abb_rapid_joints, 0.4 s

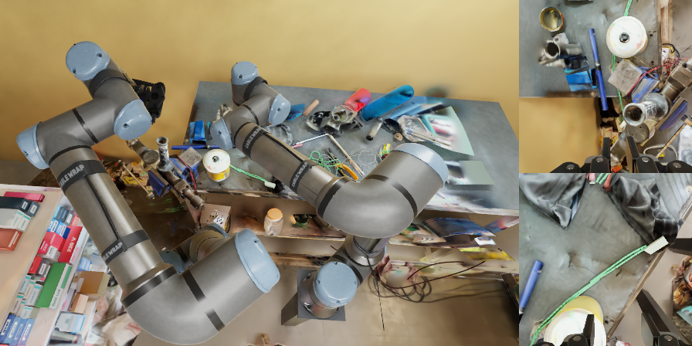R joints -44 -97 -94 -79 90 105, 468 48 248, 0 0 -100, -85 -52 0, 45. L joints -49 -62 -102 -90 75 133, 396 324 432, 37 -3 -93, -93 7 -37, 18. Camera -167 -18 1088, 51 1 -86, 6 -100 2
T_ROB_R: MoveAbsJ [-43.8,-97.2,-94.1,-78.7,90.0,104.7], vmax, fine, tool0;
T_ROB_R: g_MoveTo 44.6;
T_ROB_L: MoveAbsJ [-48.9,-62.4,-101.8,-89.8,74.9,132.8], vmax, fine, tool0;
T_ROB_L: g_MoveTo 17.8;

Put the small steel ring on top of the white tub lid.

T_ROB_R: MoveAbsJ [-44.1,-97.0,-94.3,-78.7,90.0,104.4], vmax, fine, tool0;
T_ROB_R: g_MoveTo 44.0;
T_ROB_L: g_MoveTo 17.3;
